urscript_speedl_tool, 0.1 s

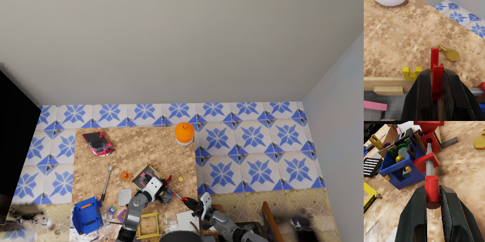R 34 1110 166, -81 26 53, 58 49 65, 10. L -54 1072 239, 58 50 64, 74 0 -67, 8. Camera 1146, 1 90 44, 100 -2 0

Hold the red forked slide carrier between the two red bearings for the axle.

speedl(in_tool([-0.006, -0.002, -0.005, 0.02, -0.03, -0.06]), a=5) # right
rq_move(255) # right
speedl(in_tool([0.000, 0.000, 0.000, 0.00, 0.00, 0.00]), a=5) # left
rq_move(255) # left
